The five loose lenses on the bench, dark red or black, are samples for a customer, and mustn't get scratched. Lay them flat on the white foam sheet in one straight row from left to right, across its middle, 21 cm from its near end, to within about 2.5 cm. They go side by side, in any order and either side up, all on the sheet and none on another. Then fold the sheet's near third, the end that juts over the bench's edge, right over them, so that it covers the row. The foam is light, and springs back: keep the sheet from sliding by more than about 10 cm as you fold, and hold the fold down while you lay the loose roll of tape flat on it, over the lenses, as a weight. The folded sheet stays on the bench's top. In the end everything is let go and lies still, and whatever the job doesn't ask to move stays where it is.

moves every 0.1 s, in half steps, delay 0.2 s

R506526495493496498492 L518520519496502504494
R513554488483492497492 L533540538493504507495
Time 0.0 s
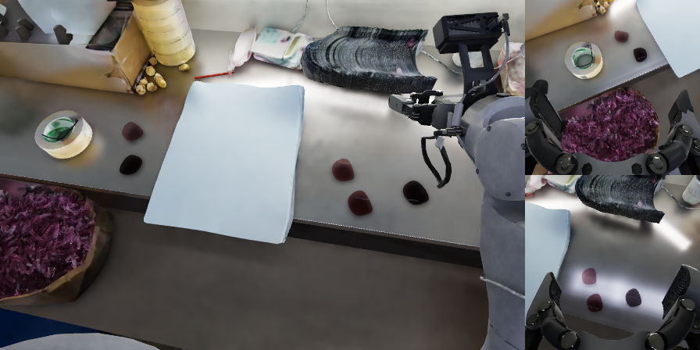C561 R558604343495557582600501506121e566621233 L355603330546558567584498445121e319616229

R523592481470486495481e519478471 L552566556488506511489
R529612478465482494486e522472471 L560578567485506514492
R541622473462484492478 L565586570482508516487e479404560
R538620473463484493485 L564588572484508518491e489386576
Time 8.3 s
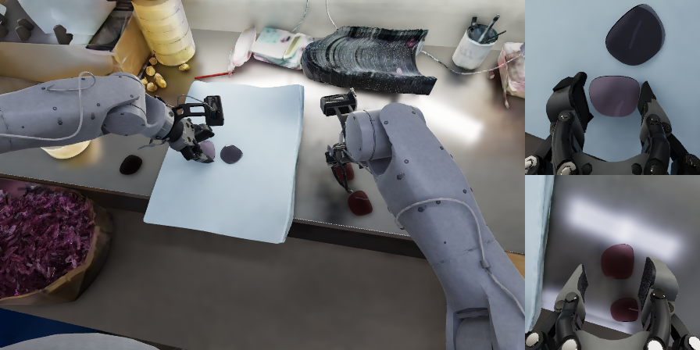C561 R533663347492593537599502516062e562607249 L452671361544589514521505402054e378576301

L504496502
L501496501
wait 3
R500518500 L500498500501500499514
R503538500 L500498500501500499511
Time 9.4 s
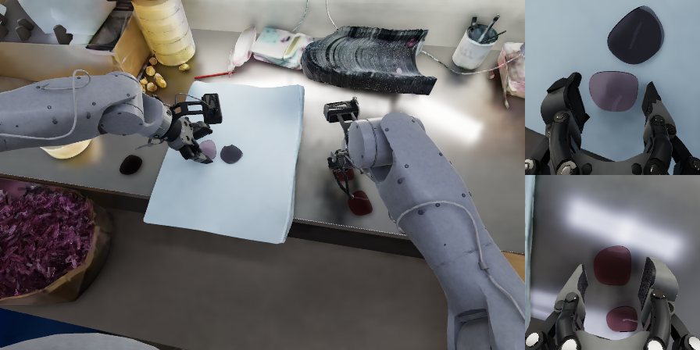C561 R535670347492592537599502516062e562608248 L450667361544588517526505404064e373573300

R499508499500502500471 L395480481497442500500
R500502500500502500471 L395490478499440499500
R499500499500500500480 L393498479500438500500
R496502498500500500487 L396498476499440499500
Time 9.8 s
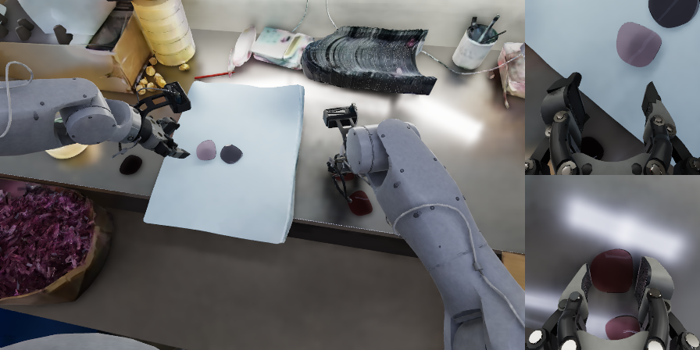C561 R535672347493593537599502515047e562609248 L431662360533588534564506423064e358567293

R496502498499500499487 L397500478499442499500
R499502499499500499487 L399502479499442499500
L424506483499458499500
L445510488499472499500
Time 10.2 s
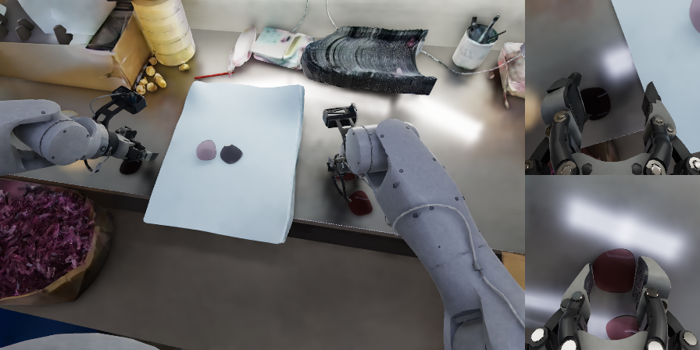C561 R534672347493593537599502515047e562609248 L412662357518588544588506453064e347566287

L472508493500486500500
L490504495
L499502496
L497502497
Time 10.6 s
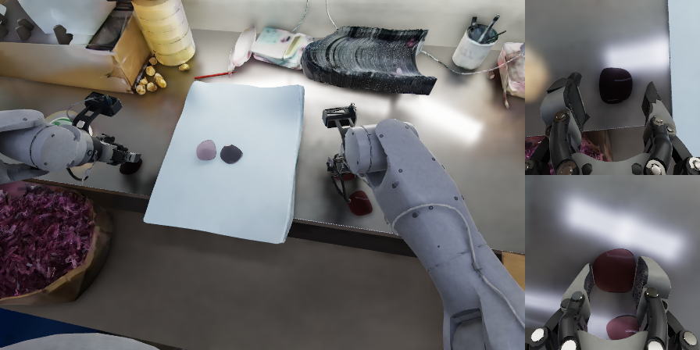C561 R534672347493593537599502515047e562609248 L403662355511588546595505469064e341567283

L497502497
L497502497
hold
hold
hold
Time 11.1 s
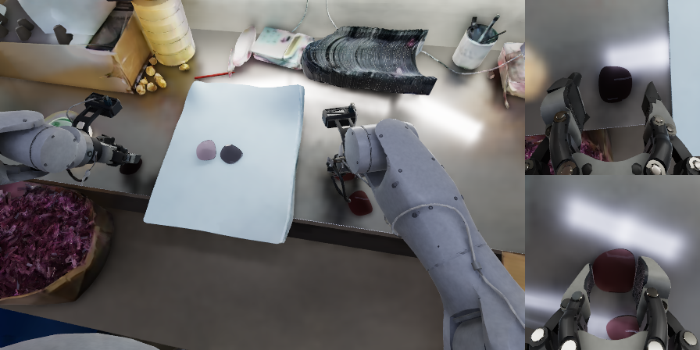C561 R534672347493593537599502515047e561609248 L402663355511588546595505469064e341568283

hold
R483478502500492500490 L499520501
R466454507500484500490 L499538501
R420448523504464502490 L499550499
R386456530503448503490 L500548497
R364474531501442501490 L500536497
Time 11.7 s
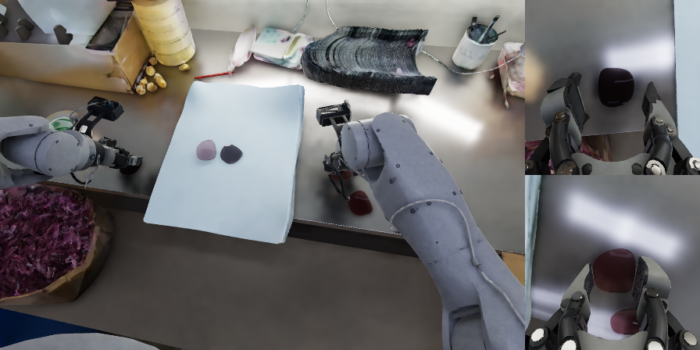C561 R528667347489593535596501527047e559608252 L402668355511588547595505469064e342570285

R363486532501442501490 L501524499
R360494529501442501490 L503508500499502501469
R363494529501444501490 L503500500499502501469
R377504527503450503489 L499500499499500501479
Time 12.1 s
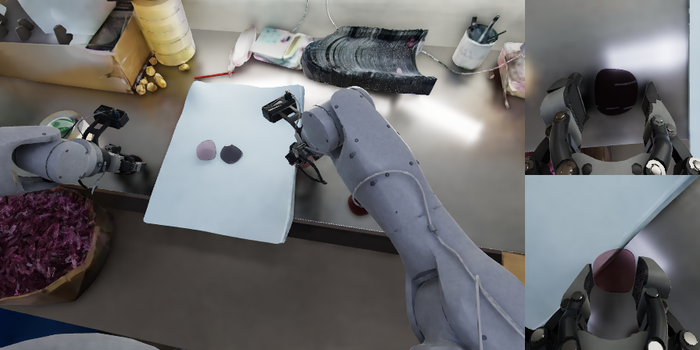C561 R505665352477593528580502560046e550607261 L402673355511588547595505469059e343572286

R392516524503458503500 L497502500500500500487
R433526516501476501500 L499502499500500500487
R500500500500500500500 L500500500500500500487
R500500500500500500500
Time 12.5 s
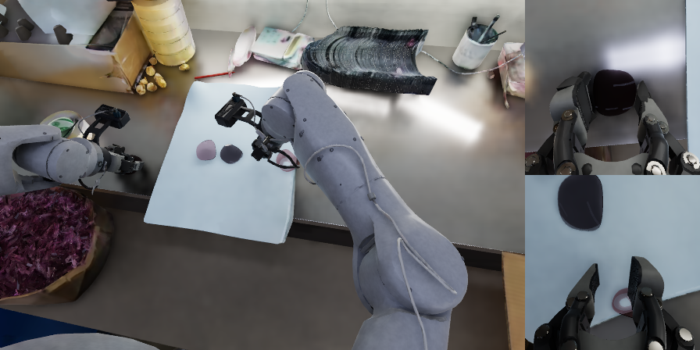C561 R482668357468593519555501584034e535606271 L402672355511588546595505468047e343572286

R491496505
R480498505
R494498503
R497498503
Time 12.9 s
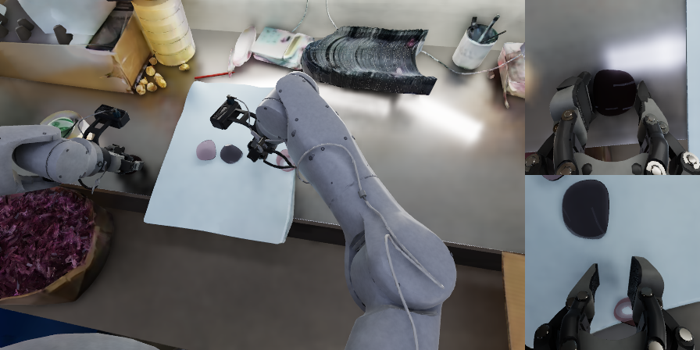C561 R482669356469593519555501584034e533607272 L402672355511588546595505468047e343572286

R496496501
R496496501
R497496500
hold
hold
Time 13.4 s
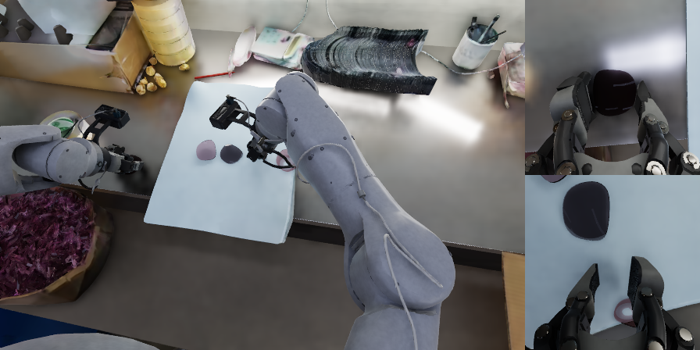C561 R482669356468593519555501584034e533607272 L402672355510588546595505468047e343571286

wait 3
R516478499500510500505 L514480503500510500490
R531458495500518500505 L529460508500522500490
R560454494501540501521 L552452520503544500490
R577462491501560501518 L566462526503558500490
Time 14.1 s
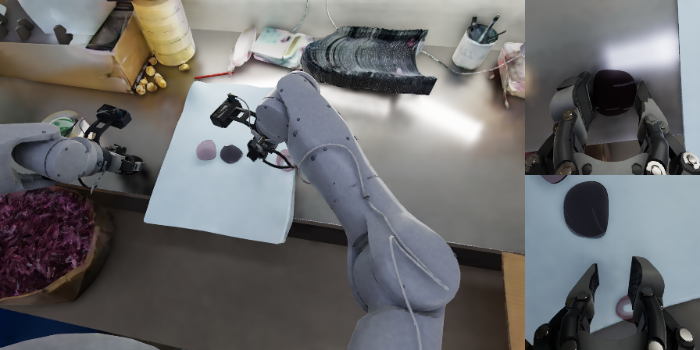C561 R483666356469593520558502581036e536606271 L405671354513589545593505463047e344570287

R577484489500552500519 L567478528504562502490
R563500488500534500510 L566490526504562502490
R536506491500518500506 L568500524501564501490
R513504496e513486493 L571504524501564501490
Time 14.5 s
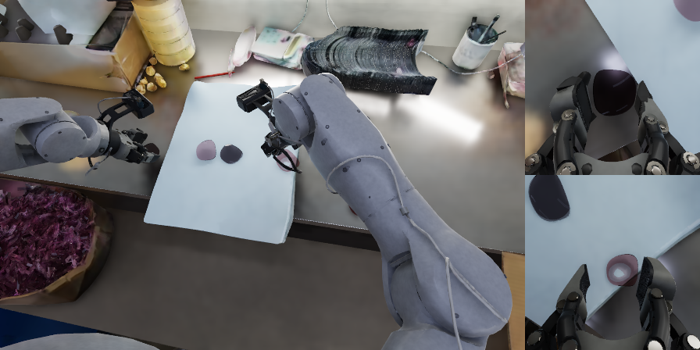C561 R498660354478592531584502554062e546605265 L420664358533588534565505424047e351567290

Re504482499 L570514525501558501490
R504500499 L568526524500552500490
L545532519500532500490
L521532513503512500490
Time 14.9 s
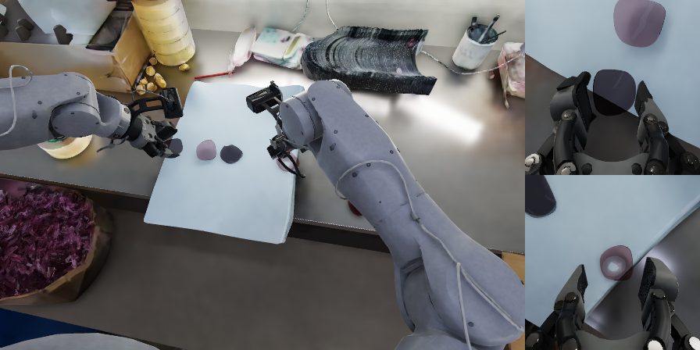C561 R499661354478592532585502552063e548604264 L435667362544588516526504403047e363571297

L507520504
L503506500
hold
hold
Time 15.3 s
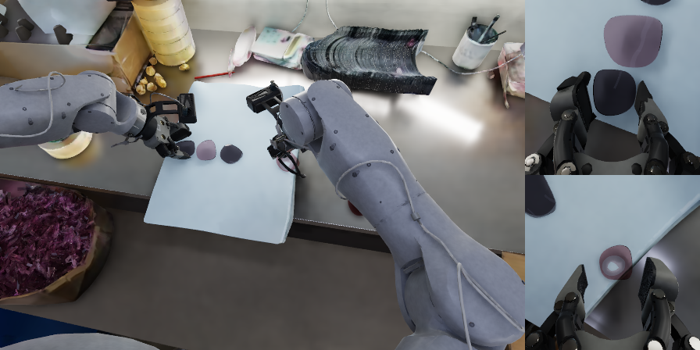C561 R499661354479592532585502552063e548603264 L438671363545588514521505402047e368575299

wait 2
R504518499500490500500 L500498503500500500514
R506538497500480500500 L500498503500500500511
R509550497500486500500 L501476501500500500507
R506550497500492500500 L501454499
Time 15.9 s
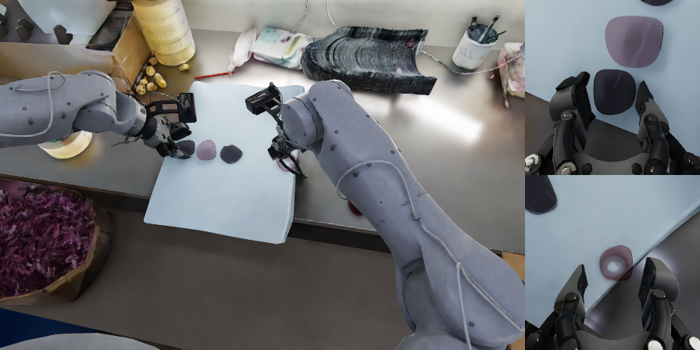C561 R499664354476592531581502558063e548604263 L437670363545588515521506402057e368574299

R503536497 L503456527500492494481
R503524497 L502472552499484490481
R500508500500500500470 L499498566498480489467
R500502500499500499470 L503510568498478489477
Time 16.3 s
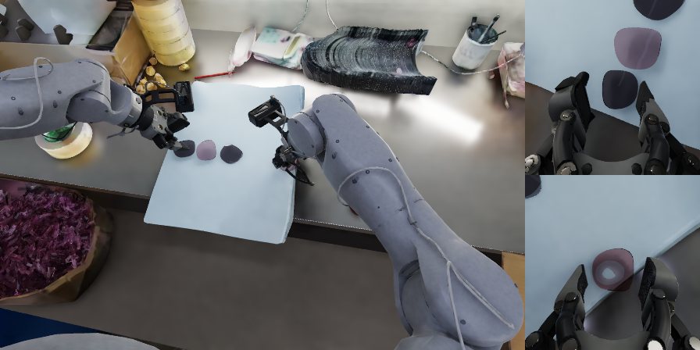C561 R500670353475592530579502561063e548607263 L438663368547587517526504404040e369574299

R501500501500500500480 L502516561499480490470
R499500501500500500488 L504514554497484491481
R500500500500500500488 L502510531499490496492
R500500500500500500488 L501506510
